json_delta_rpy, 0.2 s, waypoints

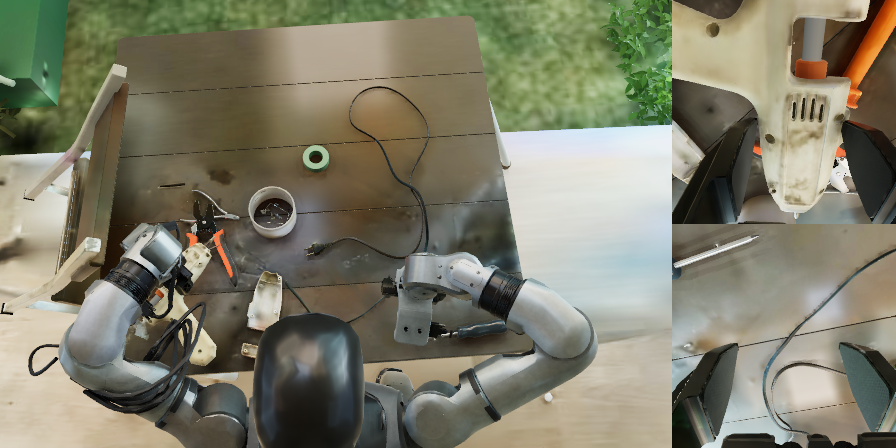R 198 -137 96, 2 0 -100, 19 98 0, 65. L 235 263 90, -5 9 -99, 65 76 3, 52. Camera 33 -22 976, 31 1 -95, -2 -100 -1

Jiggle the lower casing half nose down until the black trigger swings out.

{"right": {"position": {"x": -1.5, "y": -9.0, "z": -1.2}, "rotation": {"roll": -0.3, "pitch": 0.6, "yaw": 0.4}, "grip": 0.81}, "left": {"position": {"x": 0.0, "y": 0.1, "z": 0.0}, "grip": 0.14}}
